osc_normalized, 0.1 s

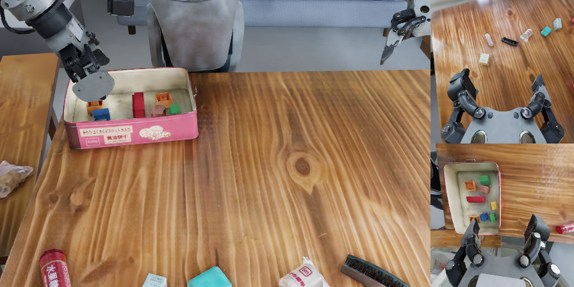R 361 -146 155, -7 49 -87, 99 11 -1, 102. L 457 343 215, 78 -22 -59, -29 -96 -2, 121. Camera 992 -11 524, -78 6 -63, 6 100 1

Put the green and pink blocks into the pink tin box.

[0.012, -0.009, 0.005, -0.002, -0.003, -0.003, -0.72, 0.000, 0.000, 0.000, 0.000, 0.000, 0.000, -1.00]
